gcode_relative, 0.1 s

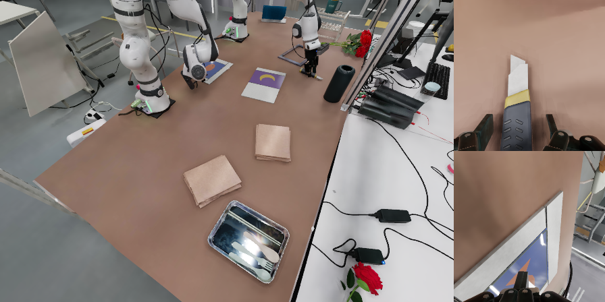R 57 -174 52, -54 66 -52, -64 8 77, 0. L 717 236 16, 39 -10 -92, -24 -97 0, 60. Camera 819 -1102 767, -30 51 -80, 87 50 -1

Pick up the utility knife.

T2 G91 G1 X0.0 Y0.0 Z0.0 A0.0 B0.0 C0.0 S56.4
